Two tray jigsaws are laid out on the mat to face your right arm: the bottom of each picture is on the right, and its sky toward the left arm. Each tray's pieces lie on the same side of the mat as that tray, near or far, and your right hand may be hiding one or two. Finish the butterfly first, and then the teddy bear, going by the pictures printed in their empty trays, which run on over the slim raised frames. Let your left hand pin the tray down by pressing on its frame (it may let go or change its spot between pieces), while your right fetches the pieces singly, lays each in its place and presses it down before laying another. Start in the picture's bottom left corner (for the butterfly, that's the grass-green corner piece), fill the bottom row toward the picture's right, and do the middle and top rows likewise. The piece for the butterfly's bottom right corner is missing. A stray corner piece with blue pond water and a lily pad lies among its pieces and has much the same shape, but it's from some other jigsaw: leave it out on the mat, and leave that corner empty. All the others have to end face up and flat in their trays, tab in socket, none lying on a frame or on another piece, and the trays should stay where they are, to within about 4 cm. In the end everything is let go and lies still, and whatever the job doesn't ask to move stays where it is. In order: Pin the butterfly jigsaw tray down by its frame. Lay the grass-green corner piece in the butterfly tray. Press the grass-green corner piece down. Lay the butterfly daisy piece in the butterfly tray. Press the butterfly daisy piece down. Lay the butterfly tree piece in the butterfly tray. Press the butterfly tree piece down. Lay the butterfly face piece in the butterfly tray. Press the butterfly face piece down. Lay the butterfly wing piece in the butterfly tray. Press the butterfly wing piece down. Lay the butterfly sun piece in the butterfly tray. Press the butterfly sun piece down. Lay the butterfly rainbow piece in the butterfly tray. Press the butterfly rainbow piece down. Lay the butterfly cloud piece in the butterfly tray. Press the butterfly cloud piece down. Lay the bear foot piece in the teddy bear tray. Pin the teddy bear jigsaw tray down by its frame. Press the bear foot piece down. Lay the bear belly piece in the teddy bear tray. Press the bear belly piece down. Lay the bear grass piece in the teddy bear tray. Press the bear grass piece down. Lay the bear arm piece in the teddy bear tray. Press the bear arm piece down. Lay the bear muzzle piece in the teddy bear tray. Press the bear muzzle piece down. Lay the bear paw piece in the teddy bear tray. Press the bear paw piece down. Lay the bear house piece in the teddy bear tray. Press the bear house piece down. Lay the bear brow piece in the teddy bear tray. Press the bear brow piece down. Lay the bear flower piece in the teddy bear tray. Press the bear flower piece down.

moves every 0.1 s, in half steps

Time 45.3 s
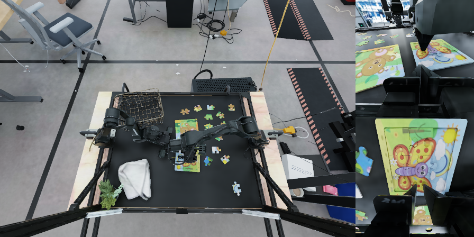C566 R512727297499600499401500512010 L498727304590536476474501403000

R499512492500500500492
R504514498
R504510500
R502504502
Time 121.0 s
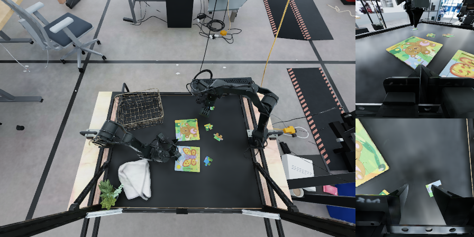C566 R548723367493600500536503593051 L497727316568538563568500427000

R584512558508422503500
R555516538506446501500
R533518524506462501500
R511510511504482502500
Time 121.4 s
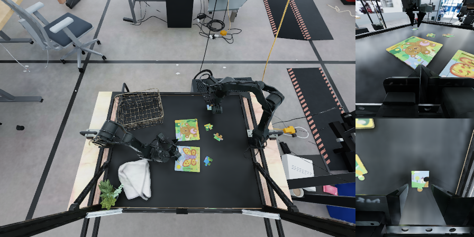C566 R559727374491600500501500600051 L497727316568538563568500427000

R500502504
hold
hold
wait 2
R498504502500502502500
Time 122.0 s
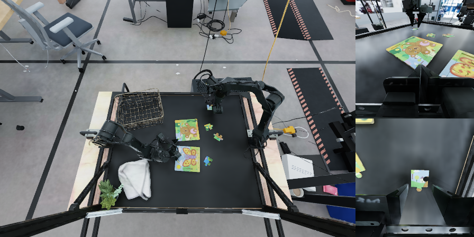C566 R558727375490600500500500600051 L497727316568538563568500427000

R498510502
R500516500
R500518500
R500510500500502498484
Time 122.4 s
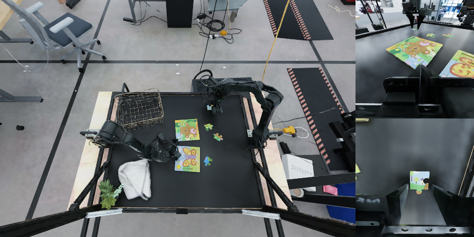C566 R558729375490599500500500600051 L497727316568538563568500427000

R500504500500502498484
R500500500500500500490
hold
R502482500
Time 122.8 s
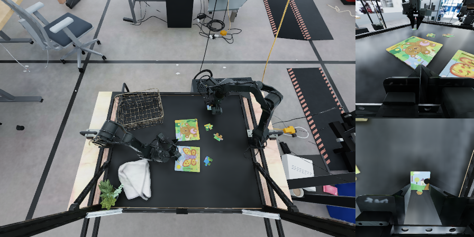C566 R558729375490599500501500600040 L497727316568538563568500427000

R500464500
R498472502500500500507
R500490502
hold
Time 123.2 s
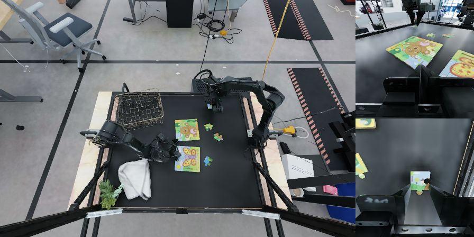C566 R558725375490600500501500600040 L497727316568538563568500427000

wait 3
R482494482
R466486466
R434484435500498502500
R413488414
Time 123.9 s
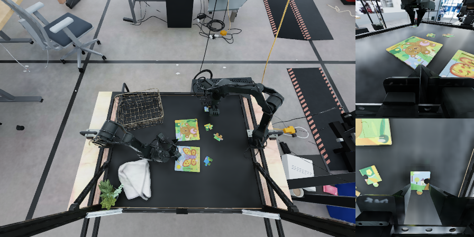C566 R549723366490600500500500600040 L497727316568538563568500427000

R404494403500498502500
R404496403
R406500405498498500500
R404502403
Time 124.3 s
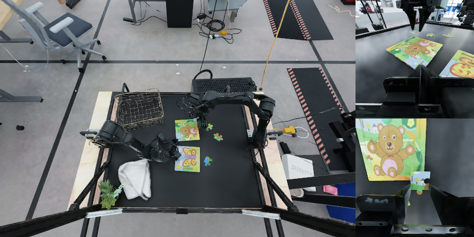C566 R530723346490599500499500600040 L497727316568538563568500427000

R404504403498498500500
R404504403
R415510413
R424512424500498500500
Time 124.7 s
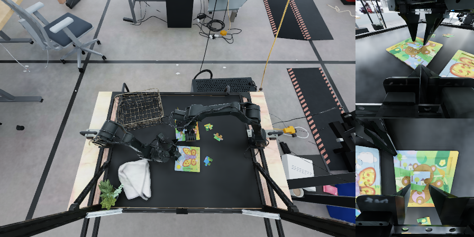C566 R511725328490599499498501600040 L497727316568538563568500427000

R448514450
R468514468
R488514485
R495510495
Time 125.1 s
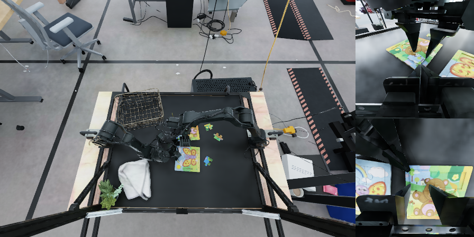C566 R506727322490600499497500600040 L497727316568538563568500427000

R500504500
hold
hold
hold
hold
